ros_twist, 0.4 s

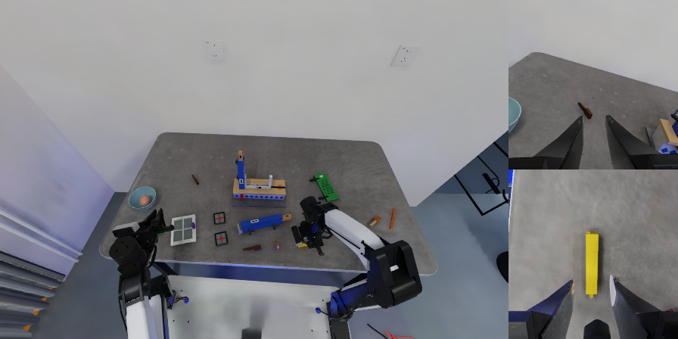R 228 -216 55, 0 0 -100, 97 25 0, 29. L 221 334 238, 98 6 -18, 11 -95 28, 19. Camera -105 -5 890, 64 3 -77, 5 -100 1

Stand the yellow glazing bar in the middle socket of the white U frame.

right_twist: {linear: {x: 0.004, y: -0.005, z: -0.049}, angular: {x: 0.00, y: 0.00, z: 0.00}}
right_gripper: {position: 0.030}
left_twist: {linear: {x: 0.000, y: 0.000, z: 0.000}, angular: {x: 0.00, y: 0.00, z: 0.00}}
left_gripper: {position: 0.019}
